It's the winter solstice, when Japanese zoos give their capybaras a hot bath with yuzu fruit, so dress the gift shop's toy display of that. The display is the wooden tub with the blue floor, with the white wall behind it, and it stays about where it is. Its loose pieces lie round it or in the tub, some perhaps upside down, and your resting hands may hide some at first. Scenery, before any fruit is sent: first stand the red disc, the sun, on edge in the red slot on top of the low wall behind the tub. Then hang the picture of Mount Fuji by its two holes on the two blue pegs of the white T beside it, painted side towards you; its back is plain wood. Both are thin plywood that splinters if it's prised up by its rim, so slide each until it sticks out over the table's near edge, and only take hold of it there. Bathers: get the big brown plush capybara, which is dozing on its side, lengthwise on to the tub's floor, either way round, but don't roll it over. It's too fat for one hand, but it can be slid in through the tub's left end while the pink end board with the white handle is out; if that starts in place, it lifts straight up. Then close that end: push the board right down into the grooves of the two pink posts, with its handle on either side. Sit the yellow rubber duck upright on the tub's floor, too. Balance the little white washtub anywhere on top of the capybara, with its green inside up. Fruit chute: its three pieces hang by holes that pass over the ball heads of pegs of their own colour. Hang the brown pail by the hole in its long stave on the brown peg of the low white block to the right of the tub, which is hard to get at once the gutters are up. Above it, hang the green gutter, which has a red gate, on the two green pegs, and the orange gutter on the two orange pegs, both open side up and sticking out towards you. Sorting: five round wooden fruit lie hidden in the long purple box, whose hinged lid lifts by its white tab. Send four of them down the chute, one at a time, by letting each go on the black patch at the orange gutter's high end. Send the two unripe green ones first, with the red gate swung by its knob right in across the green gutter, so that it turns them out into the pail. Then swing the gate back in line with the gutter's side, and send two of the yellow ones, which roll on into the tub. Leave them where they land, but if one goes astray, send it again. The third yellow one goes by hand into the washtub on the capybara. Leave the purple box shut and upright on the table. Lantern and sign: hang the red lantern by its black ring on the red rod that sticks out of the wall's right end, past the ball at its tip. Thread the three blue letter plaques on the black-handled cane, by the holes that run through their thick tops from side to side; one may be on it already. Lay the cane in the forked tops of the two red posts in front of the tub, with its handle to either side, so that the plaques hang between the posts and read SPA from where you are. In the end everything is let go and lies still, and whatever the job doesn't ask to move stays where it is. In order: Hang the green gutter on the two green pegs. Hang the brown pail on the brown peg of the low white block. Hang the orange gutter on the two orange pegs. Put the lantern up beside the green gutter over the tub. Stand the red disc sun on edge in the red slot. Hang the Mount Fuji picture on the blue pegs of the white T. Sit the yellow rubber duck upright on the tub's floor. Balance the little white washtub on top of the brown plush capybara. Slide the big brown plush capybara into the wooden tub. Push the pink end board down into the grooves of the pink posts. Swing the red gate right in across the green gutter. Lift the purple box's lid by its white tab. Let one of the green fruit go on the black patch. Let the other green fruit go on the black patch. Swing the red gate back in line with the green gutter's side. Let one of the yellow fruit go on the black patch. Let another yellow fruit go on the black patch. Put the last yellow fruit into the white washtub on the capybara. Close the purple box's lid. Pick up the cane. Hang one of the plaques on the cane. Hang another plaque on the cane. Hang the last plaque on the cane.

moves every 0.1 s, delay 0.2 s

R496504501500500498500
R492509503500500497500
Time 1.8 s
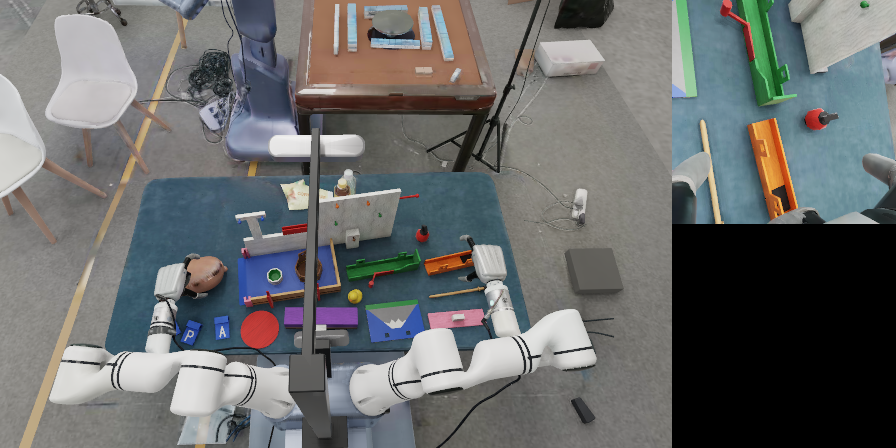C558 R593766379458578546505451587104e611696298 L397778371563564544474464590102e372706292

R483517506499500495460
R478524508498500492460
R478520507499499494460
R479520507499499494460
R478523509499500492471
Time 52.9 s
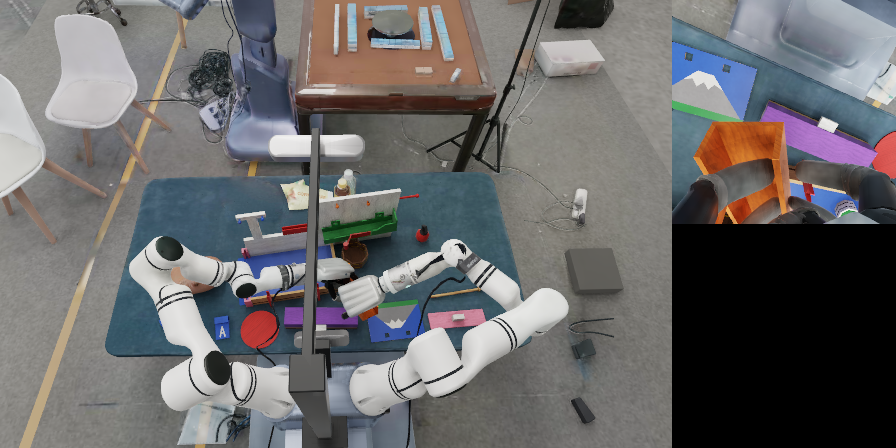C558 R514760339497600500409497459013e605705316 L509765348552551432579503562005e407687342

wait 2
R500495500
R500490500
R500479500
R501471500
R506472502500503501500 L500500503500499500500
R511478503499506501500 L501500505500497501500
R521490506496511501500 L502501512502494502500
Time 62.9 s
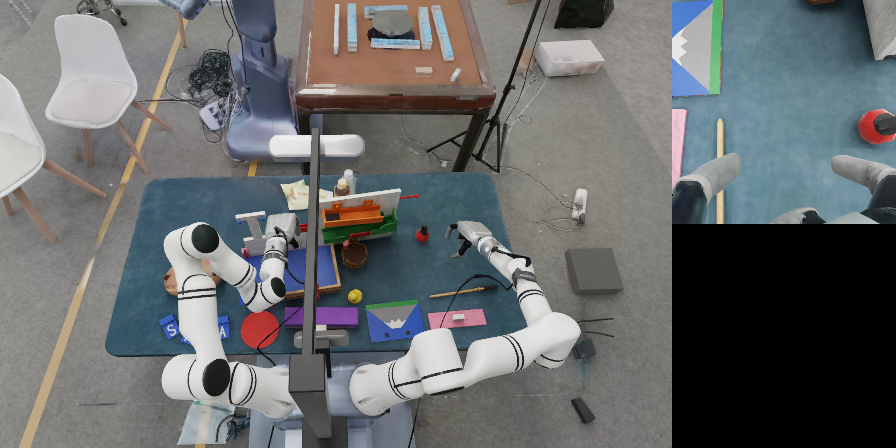C558 R592788404450587495500505600064e608709306 L467762393554583513489492599017e427675344

R492518525497514501500
R491514520498510500500
R492514520497510499500
R492518525496514500500
R490513521498509500500
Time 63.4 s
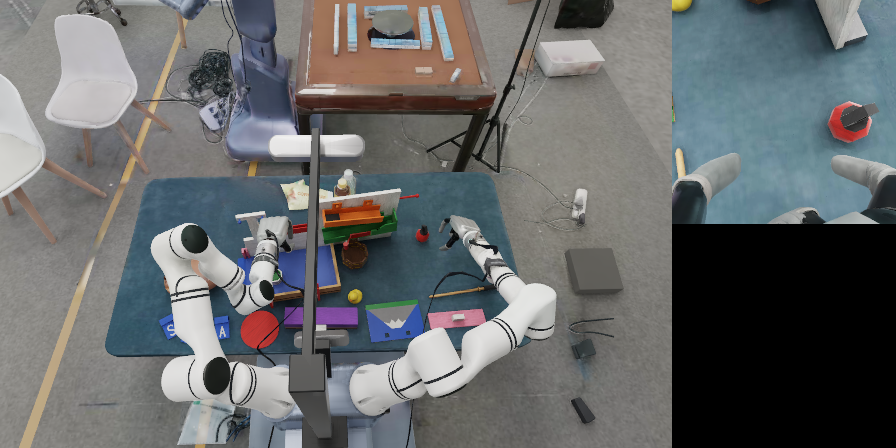C558 R588796414448585502521511597064e601707321 L466762392554583512490492599017e423675344

R492513517498508500500
R494514517498510501500
R490512518498509501500
R493510514498507500500
R495507511499506500500
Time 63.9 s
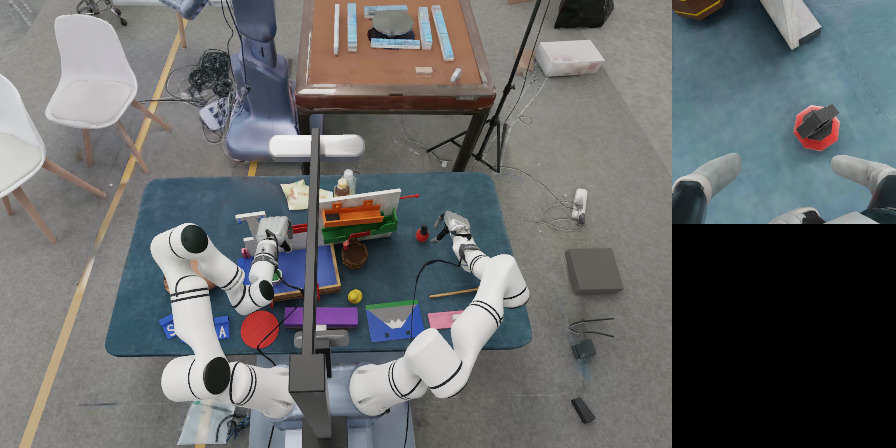C558 R585802423448585507536515592064e592706334 L466762392554583512490492599017e423675344

R495506509499504500500
R495506507499503501500
R495505507499503501500
R495505505499503500500e484501510
R495505506499502500500
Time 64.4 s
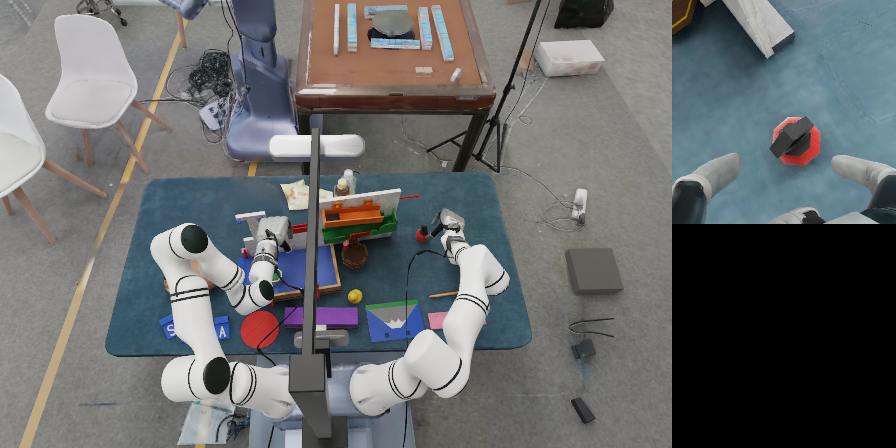C558 R584805427448585511544516588064e583707341 L466762392554583512490492599017e423675344

R496505506499502500500
R497504504
R496502501
R497501499
R497501499
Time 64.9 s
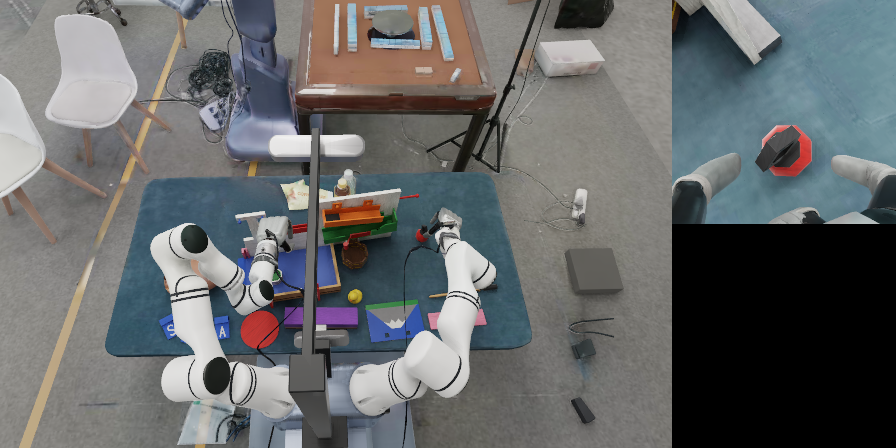C558 R583807429448584512548517586064e578708344 L466762392554583512490492599017e423675344

R498500500
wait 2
R497506501
R496511501499499500500
R494516500
R495515501
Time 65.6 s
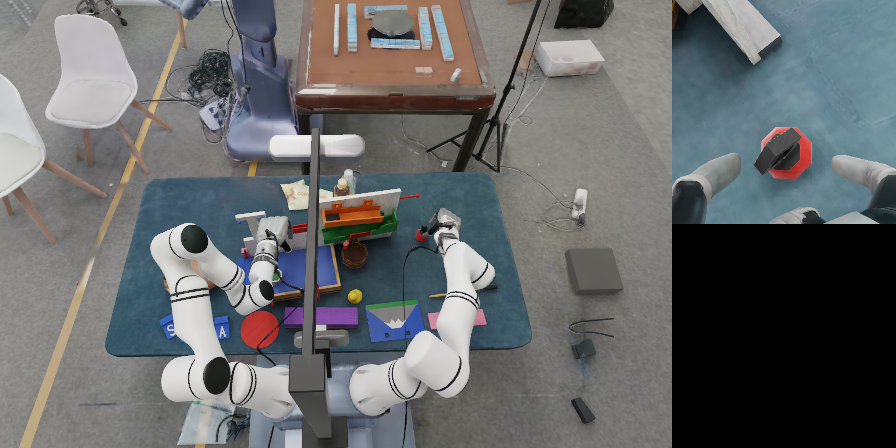C558 R581809430448585511547518587064e576711344 L466762392554583512490492599017e423675344

R496513500500499500500
R497510500
R499506500
R499506500
R499507500
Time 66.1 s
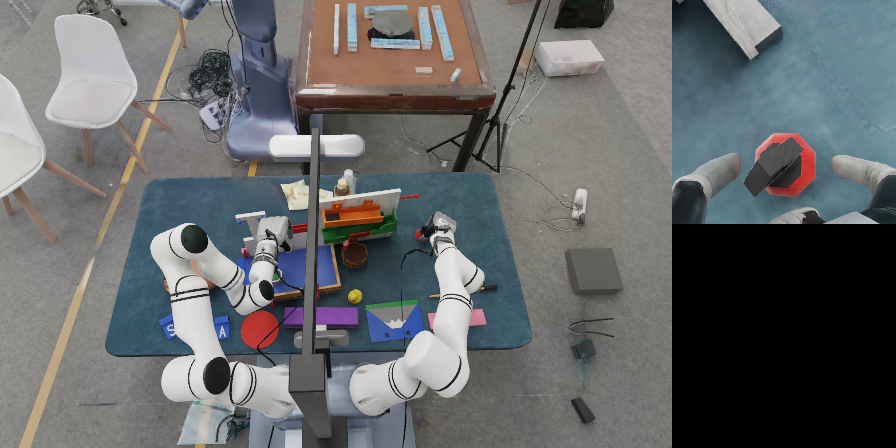C558 R580814430448585510546518587064e573717344 L466762392554583512490492599017e423675344

R497508500
R497508499
R498506500
R499504500499499500460
R500501500500499500460
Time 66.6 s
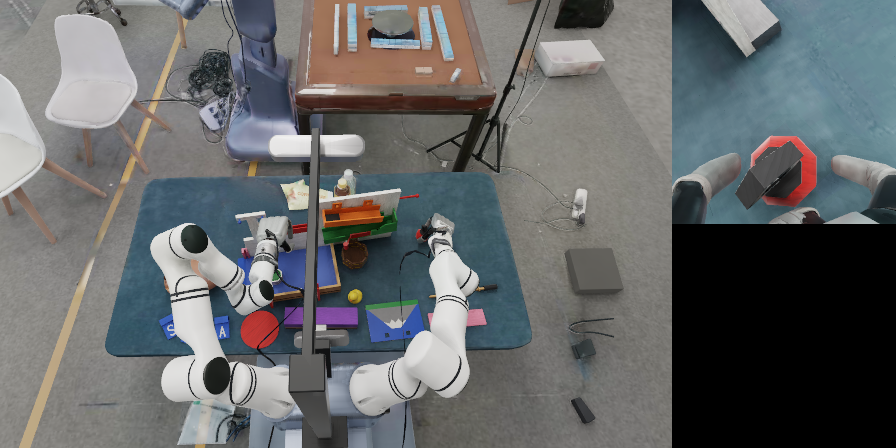C558 R579817430448585510546518587064e571720344 L466762392554583512490492599017e423675344

R500499500500500500460
R501500499500501500461
R501500500500500500461
R500500500500500500461
hold
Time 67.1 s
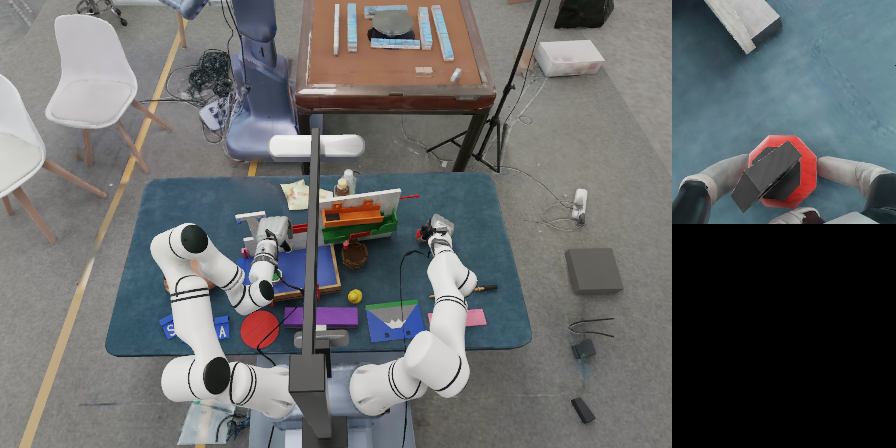C558 R579817430448585510545518587044e570721344 L466762392554583512490492599017e423675344

hold
hold
hold
R500496501
R500492501
R499482501
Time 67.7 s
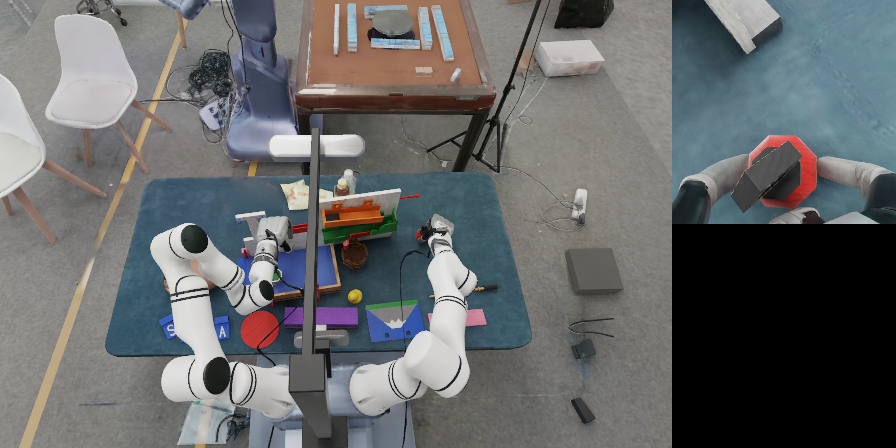C558 R579817430448585510546518587044e571718344 L466762392554583512490492599017e423675344

R498475501500501500490
R496467505501504500490
R495463506500506500490
R492457508500508500490
R491453510500511500490
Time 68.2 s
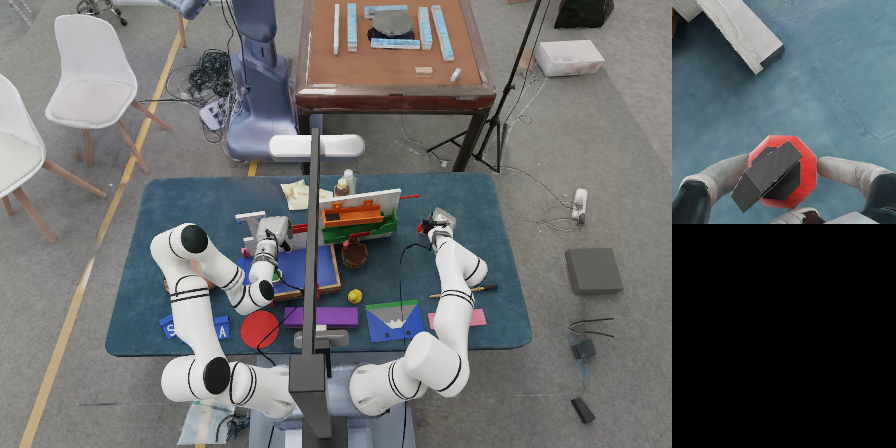C558 R578804431448585512550518585044e571705347 L466762392554583512490492599017e423675344

R489452512500512500490
R488451512501513500490
R489456511501512501490
R490463509500510501490
R494480506500507501490
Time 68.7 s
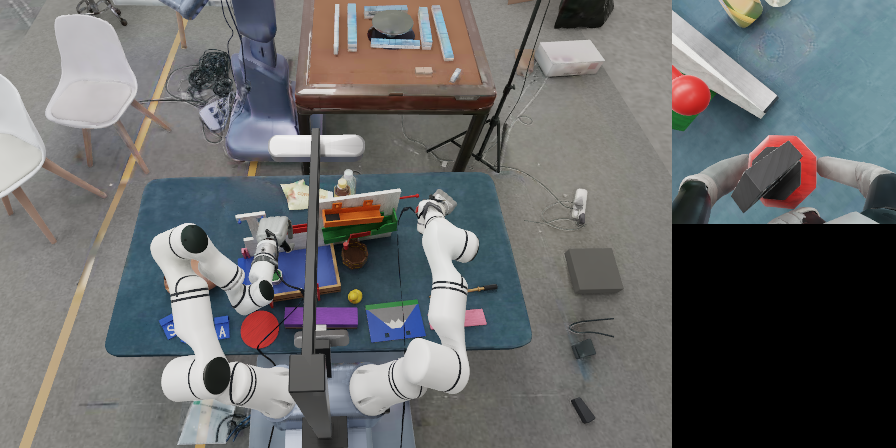C558 R573781436452585522565518574044e562688350 L466762392554583512490492599017e423675344

R497492503
hold
hold
hold
hold
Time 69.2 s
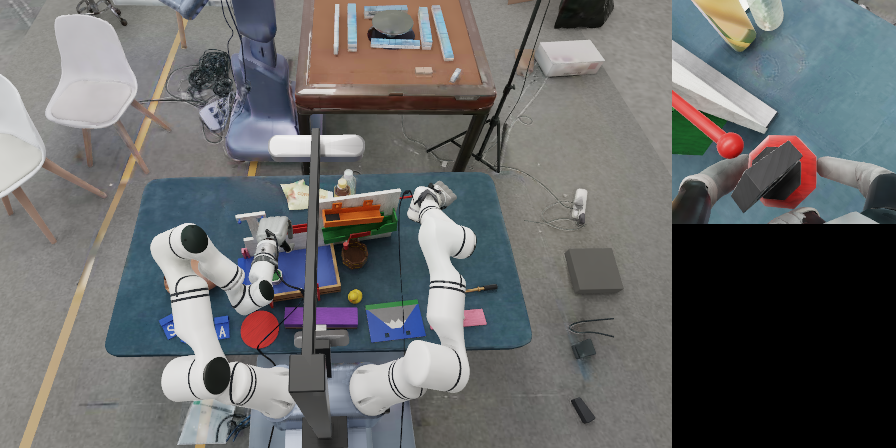C558 R571776438453585525570518570044e559685350 L466762392554583512490492599017e423675344

R499501500500499499490
R499501500499499498490
R499501500496499496490
R499500501495499495490
R498499502495498494490
R499500501493498493490
R498500501494499494490
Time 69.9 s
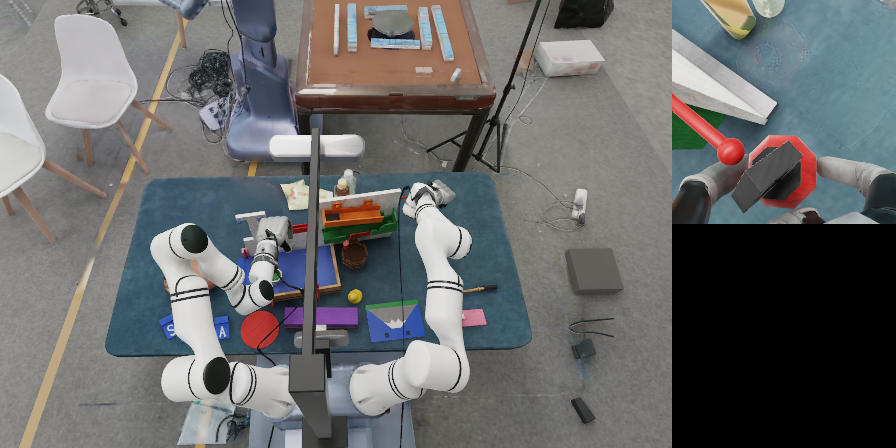C558 R571776437460590517569518571044e557687351 L466762392554583512490492599017e423675344

R498500501496500496490
R499501500497499497490
hold
hold
hold
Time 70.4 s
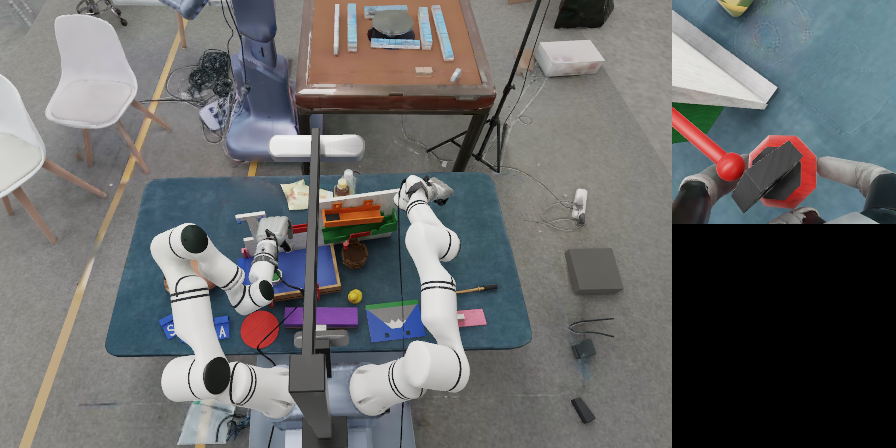C558 R571776438466593510569518571044e554692352 L466762392554583512490492599017e423675344

hold
R498500500
R497500499
R494500499
R493500499
R493500500
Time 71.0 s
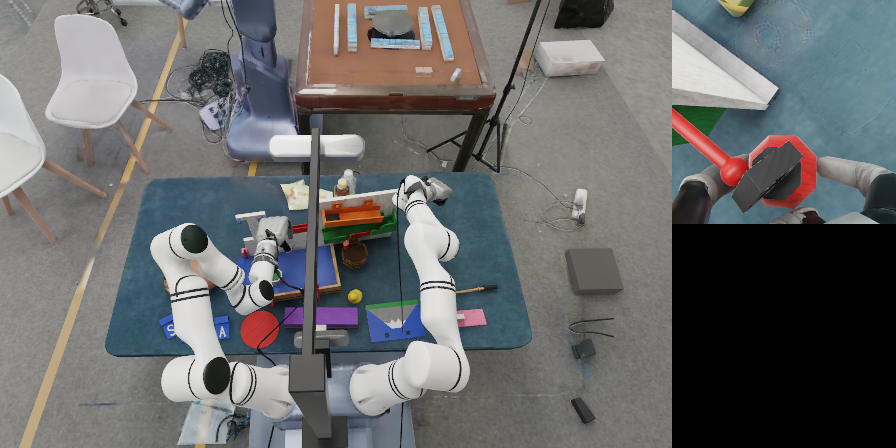C558 R570776437466594510569517570044e553692352 L466762392554583512490492599017e423675344

R491501499
R500500500
R500500500
hold
hold
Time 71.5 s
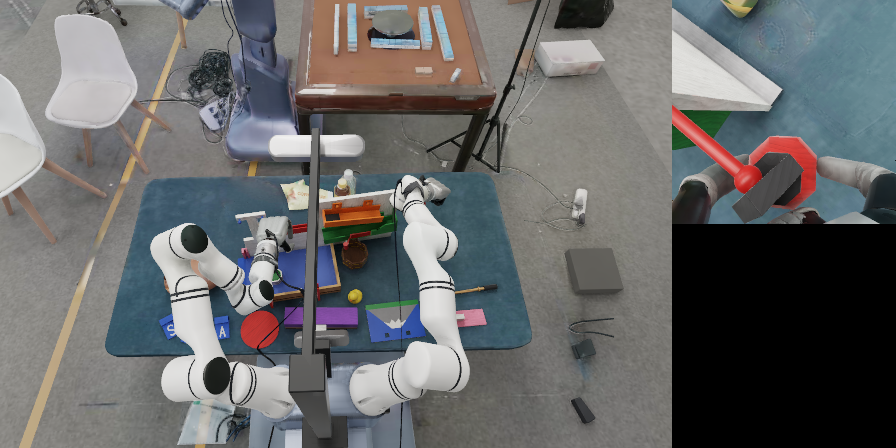C558 R569776437466594509569518571044e553691352 L466762392554583512490492599017e423675344

hold
R501500501
R502500501
R502500500
hold
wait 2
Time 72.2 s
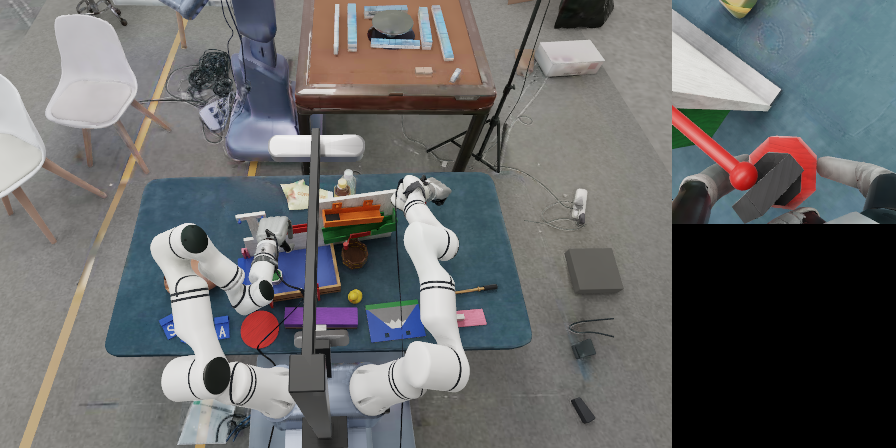C558 R569776437466594509569518571044e553691352 L466762392554583512490492599018e423675344

hold
R499501501501501500490
R497503501
R494503499
R493501499
R491500499
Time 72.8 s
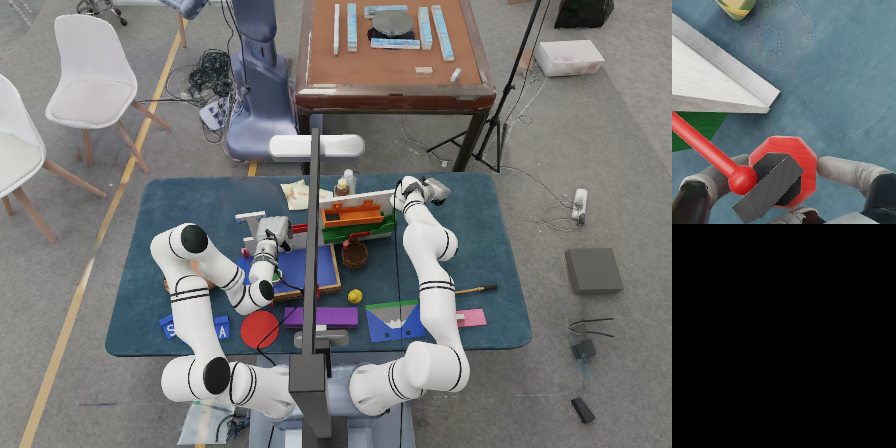C558 R569776437466594511570517570044e553691352 L466762392554583512490492599018e423675344

R500500500
R500500500
hold
R498500500
hold
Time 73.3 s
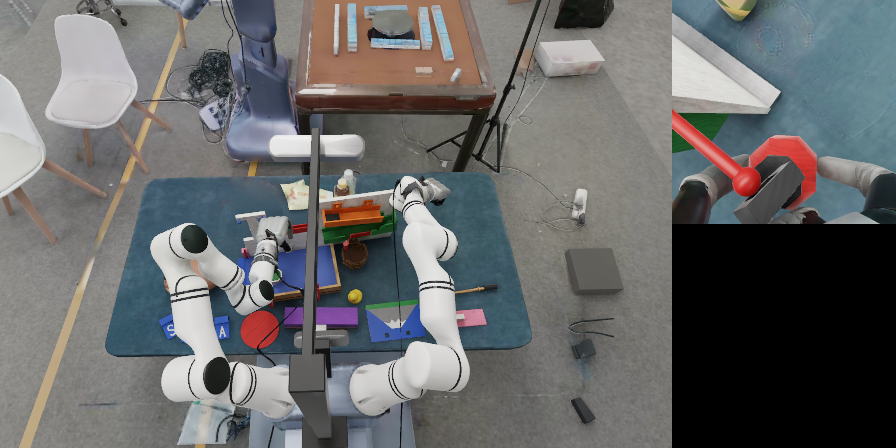C558 R568776437466593511569517570044e552691352 L466762392554583512490492599018e423675344

R502500500
R504501500
R504501500
hold
hold
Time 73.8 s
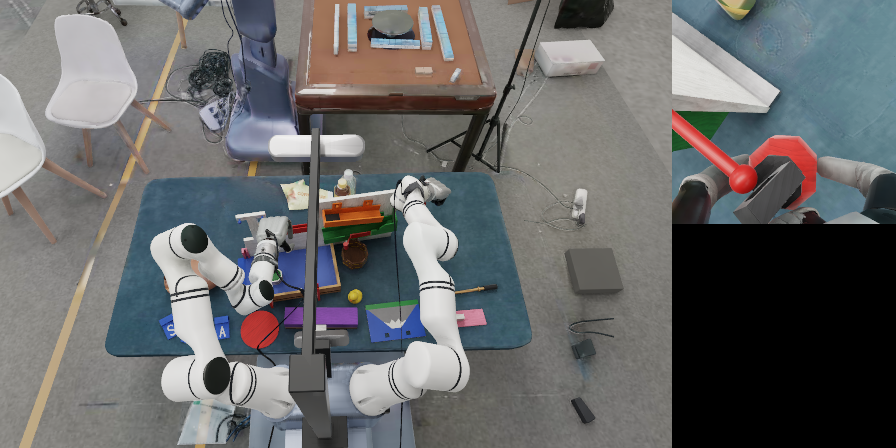C558 R569776437466594511569517570044e553691352 L466762392554583512490492599018e423675344

hold
R498499498
R496498497
R494499498
R493499499
R493500499
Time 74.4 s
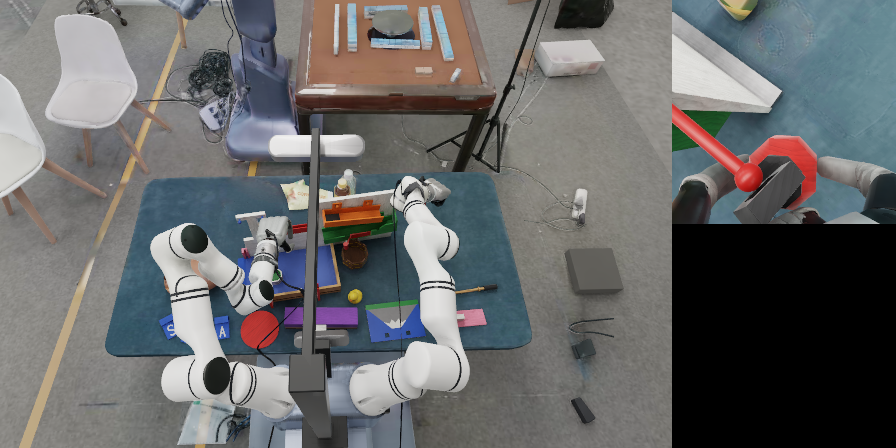C558 R568775437466593511569517570044e552690352 L466762392554583512490492599018e423675344

R493501498
R493501498
R493500498
R495500499
R495501499
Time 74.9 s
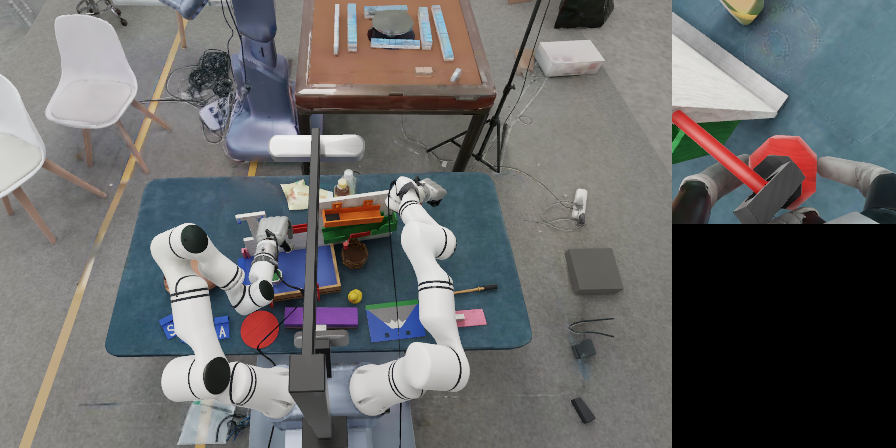C558 R564775436466593511569517570044e551690352 L466762392554583512490492599018e423675344

R494501498
R494500499
R494500499
R493500498
R493500499
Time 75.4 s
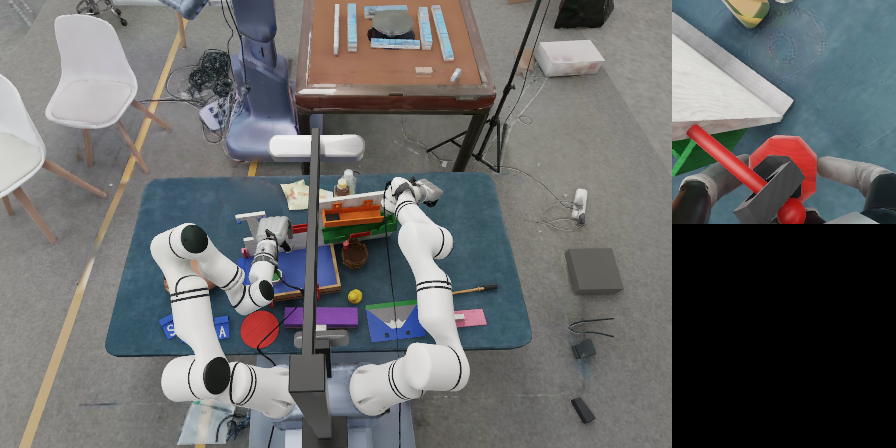C558 R562776436466593510569517570044e549689352 L466762392554583512490492599018e423675344

R492500499
R490500500
R500500500500500500490
R500500500
hold
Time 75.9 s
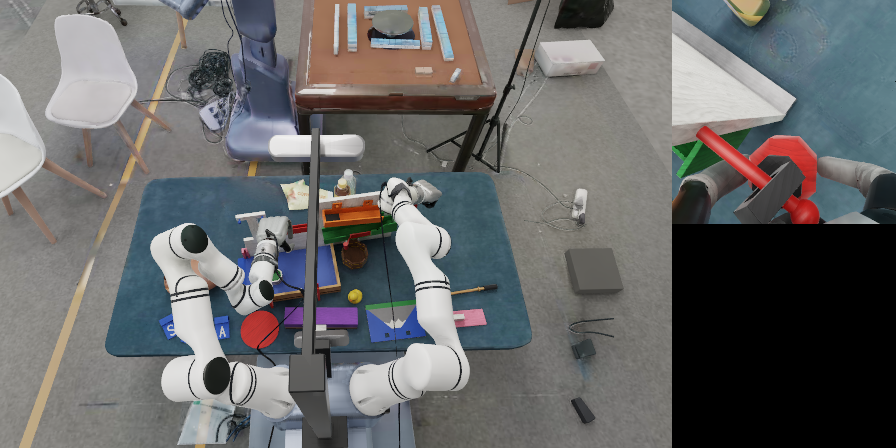C558 R561776435467594511570517569044e548689352 L466762392554583512490492599018e423675344

hold
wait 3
R499501500
R499502500
R500503500
R500504499
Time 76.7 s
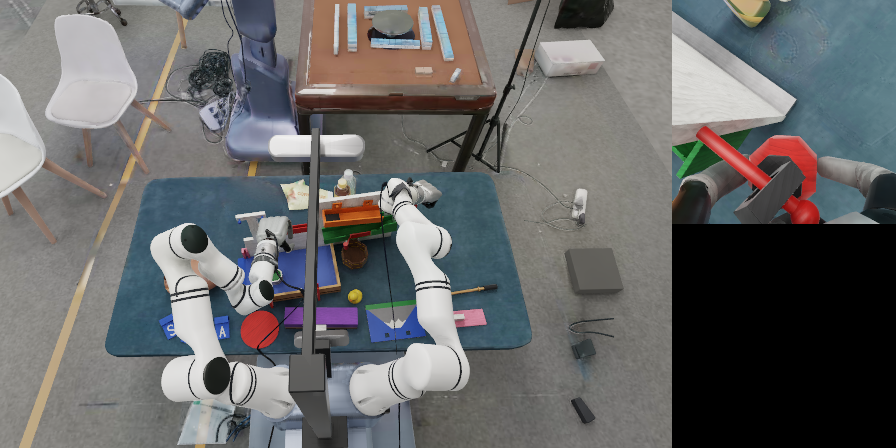C558 R561776435467594511570517570044e549689352 L466762392554583512490492599018e423675344

R500500500
R500500500
hold
hold
hold
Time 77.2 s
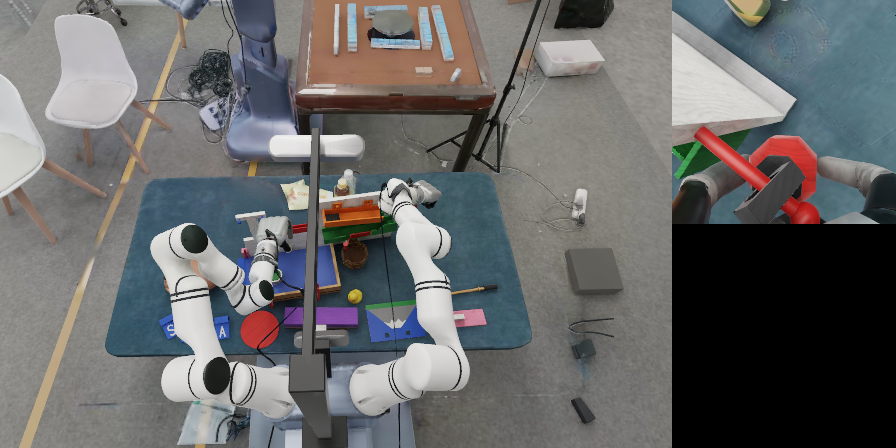C558 R561776435467594511570517570044e549689352 L466762392554583512490492599018e423675344

R500500500500500500522
R500500500500500500522
R500501500500500500518
R500500500500500500506
hold
hold
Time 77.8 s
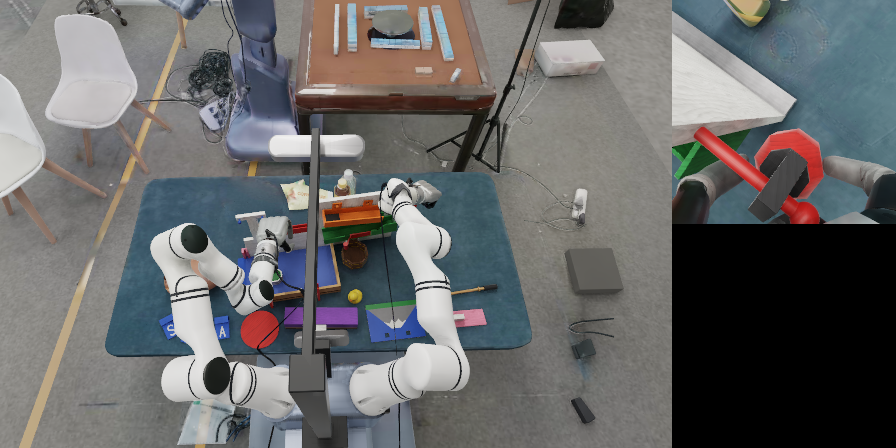C558 R561776435467594511570517570052e549689352 L466762392554583512490492599018e422675344

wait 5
R501498498 L496503498501502499500
R502495496 L492507496502505499500
R506489492 L480516491504509499514
R508484488 L473521487507512498514
R507487491 L476519488504508500509
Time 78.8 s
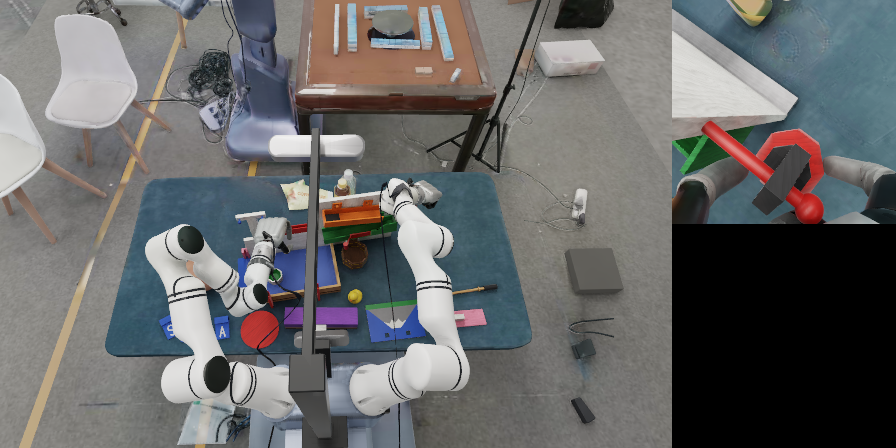C558 R562773433466593511570517570052e550685351 L462765391558581512500486599025e415680343

R505489493 L478518488504509500500
R506489491 L477518489507513498500
R506490492 L474521488504509500500
R504495496 L475521488504510501500
L476520487507514499500
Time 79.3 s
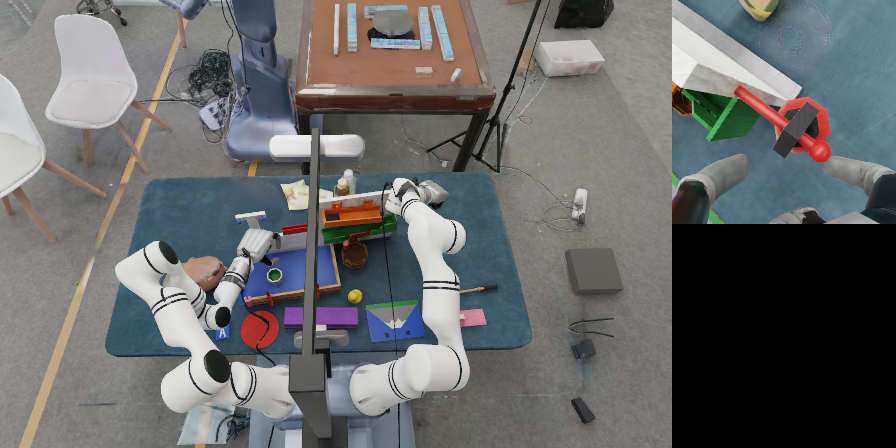C558 R565768429467594511570517570052e553678349 L451773385561579509515478596028e401690339

L476520489505509501500
L478519487505510503500
L479519485507514503500
L481517489504509503500
L485515489505509504500
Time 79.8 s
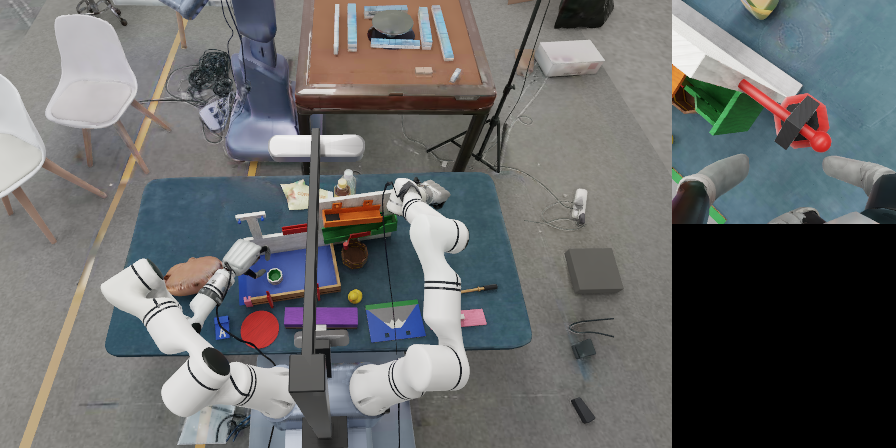C558 R565768429467594511570517570052e554677349 L442781379562579504536467587028e393700333

L484516485508513506500
L480521480508513509500
L482519480508513510500
L485518480508513512500
L485518480508513513500
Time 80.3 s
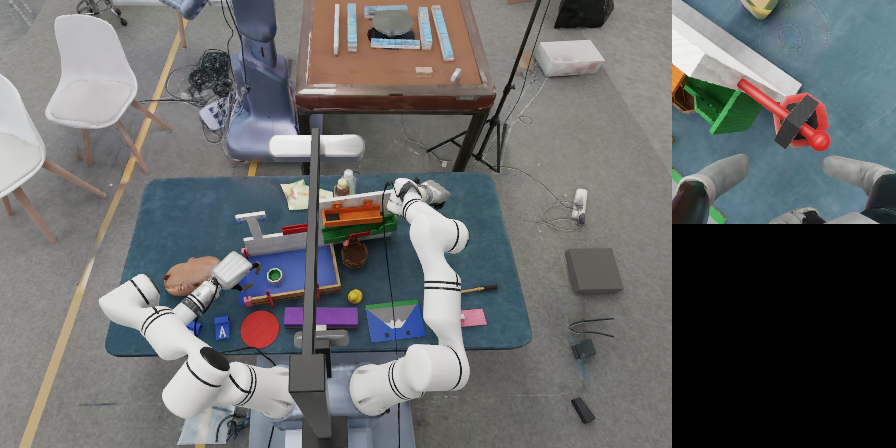C558 R565768429467594511570517570052e554677349 L433790371550586502559464572028e389709329

L489518480507512512500
L491518480507511513500
L496518480506509514500
L500519480505506514500
L507520479504504515500
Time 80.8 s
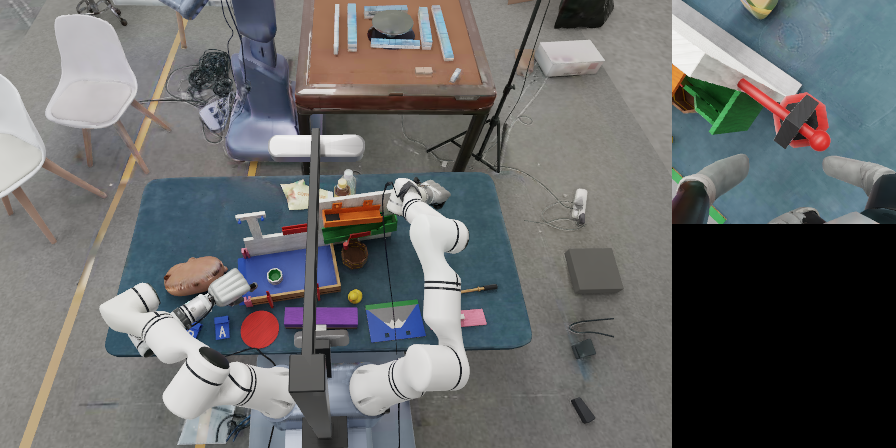C558 R565768429467594511570517570052e554677349 L428799362527596508580473554028e389713327

L512520479504502515500
L517521480503499515500
L519521482502498514500
L515513488500498507500
L510513493500498503500
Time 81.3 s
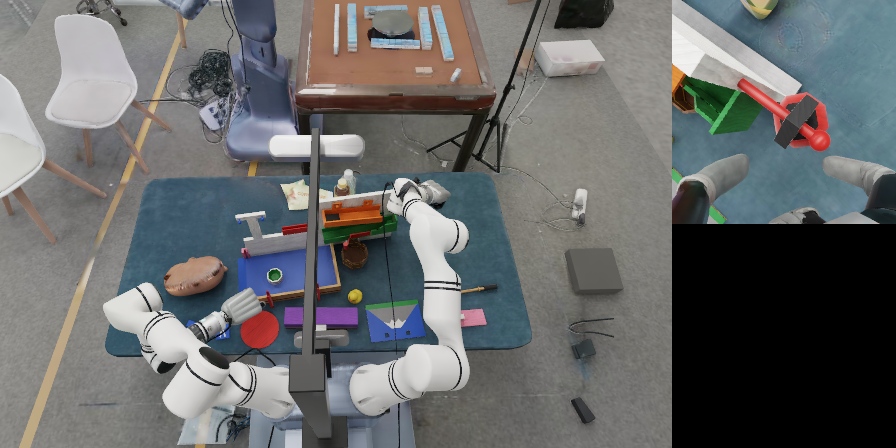C558 R565768429467594511570517570052e554677349 L432808353501599516586491551028e390715327

L505516496501499504500
L506518493500499503500
L504512496500499502500
L503510498
L501509500
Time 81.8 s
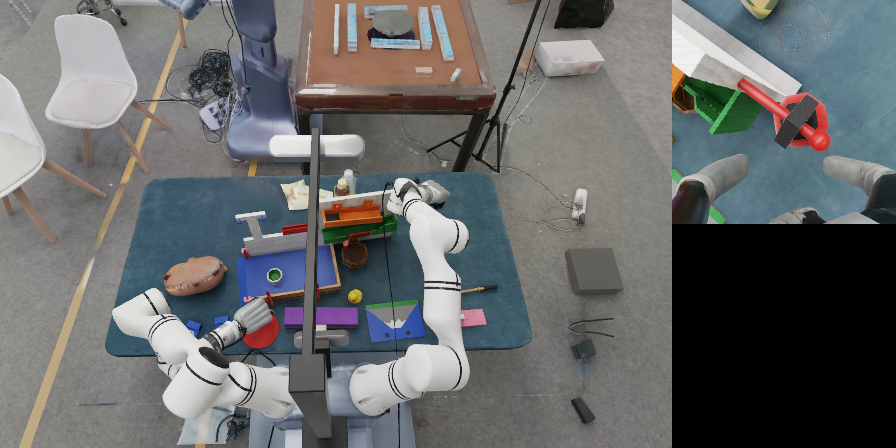C558 R565768429467594511570517570052e554677349 L436815351495598517585496553028e392721326

L500509499
L500509499
L500509500
L500508500
L500506499
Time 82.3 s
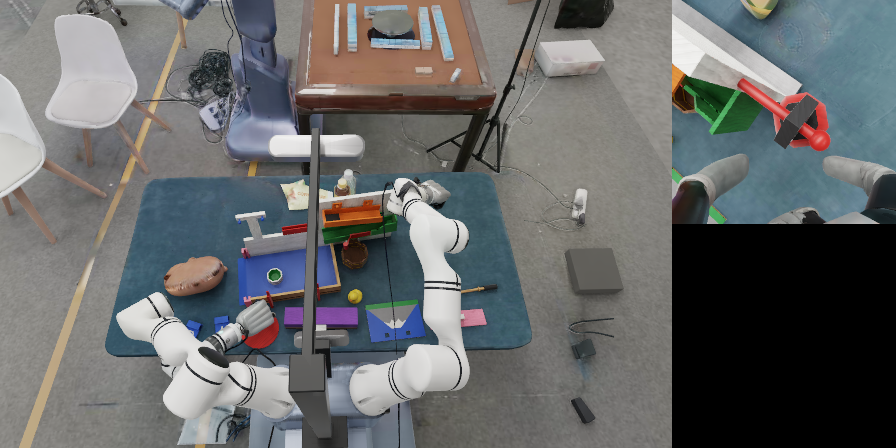C558 R565768429467594511570517570052e554677349 L436819351495598517585496553028e392724325

L500503499
L501502500
hold
hold
hold
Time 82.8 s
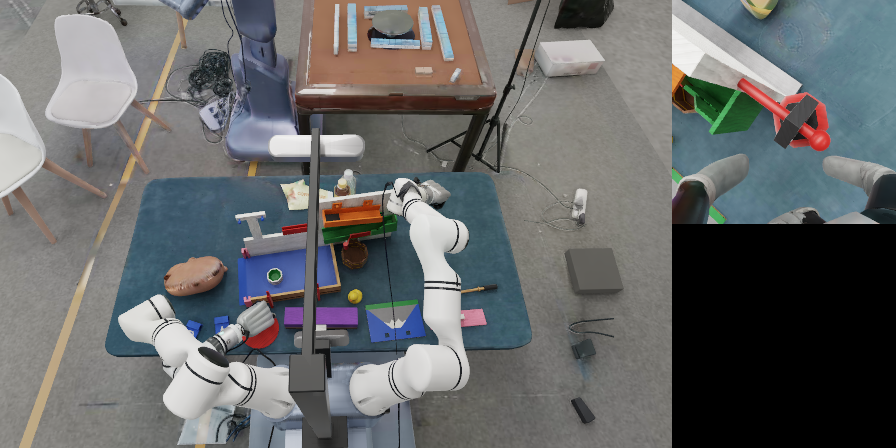C558 R565768429467594511570517570052e554677349 L436820351495598516585496553029e393726324

hold
L500501500
L500502500
L500505499
L500508499
L500508498
L500508498
L500505492
L500504486
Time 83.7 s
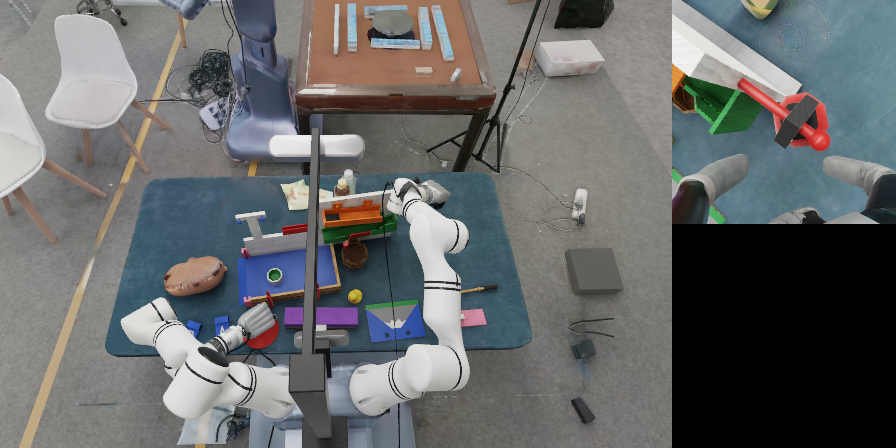C558 R565768429467594511570517570052e554677349 L436823351495598517585495553029e393728323

L500504480
L500504477
L501504476
L501504477
L501504483
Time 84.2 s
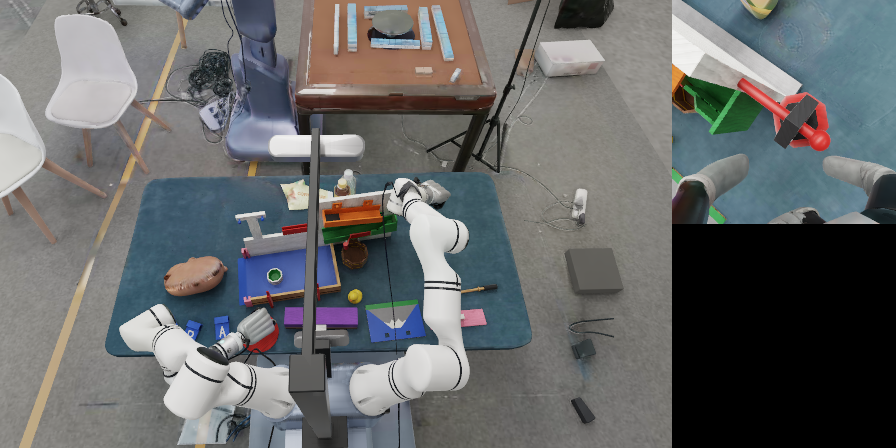C558 R565768429467594511570517570052e554677349 L436823344495598519585494553029e392730320

L500504485
L500504485
L500504484
L500504486
L501504487
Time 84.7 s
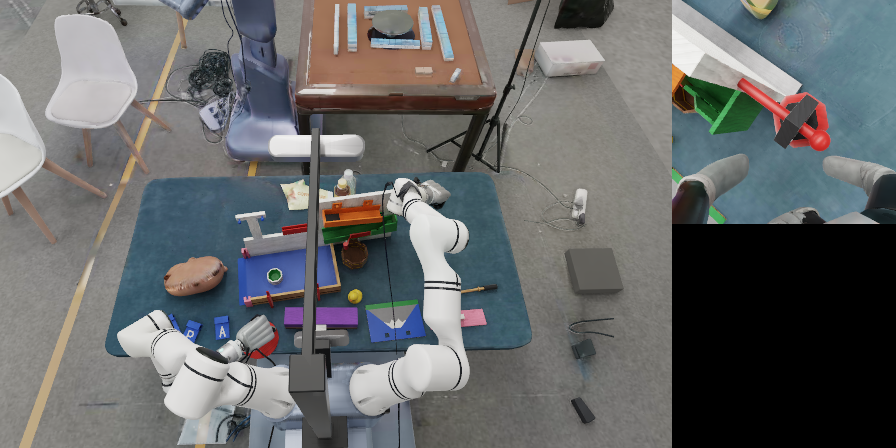C558 R565768429467594511570517570052e554677349 L436823340495598519585494553029e391732317

L501504486
L501504485
L500504488
L500504491
L500504493
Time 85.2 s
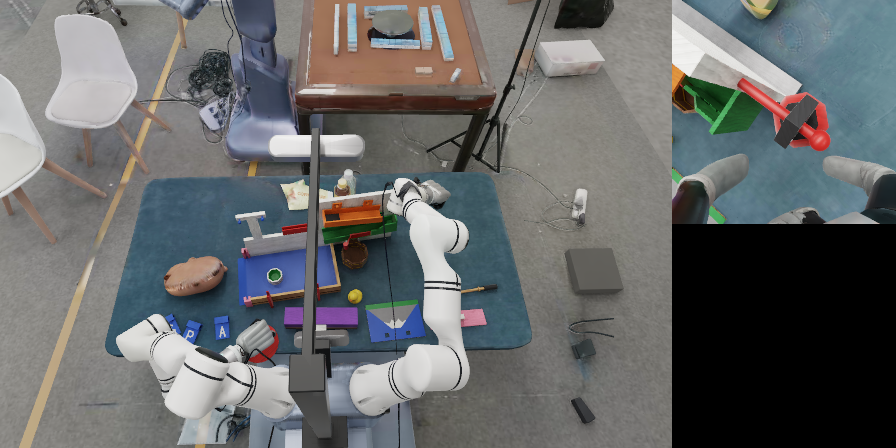C558 R565768429467594511570517570052e554677349 L437823337495598519584494553029e390732316

L500504493
L500504494
L500504494
L500504494
L500504494
L500504494
L500498494
L500491494
L500484494497499499500
L500480495497496497500
L499486491494493493496
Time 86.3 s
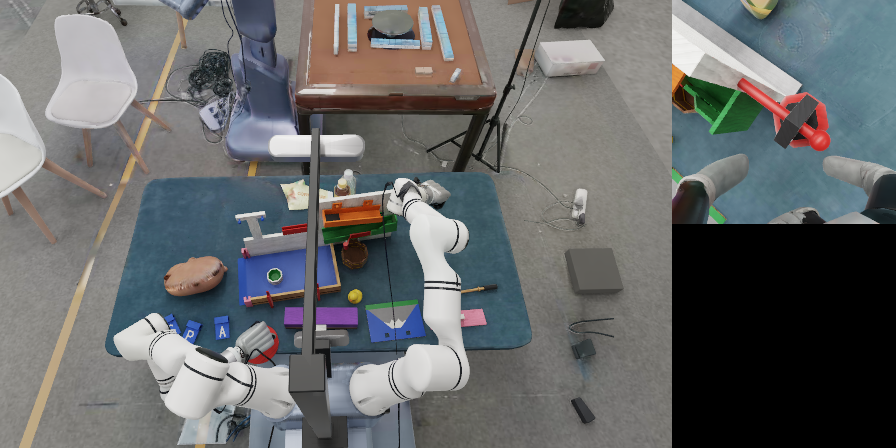C558 R565768429467594511570517570052e554677349 L437820334495599515584496554029e389731315

L498493488491490490500
L496497485490488491500
L497498485490488490500
L497498485490488489500
L497498485491488490500
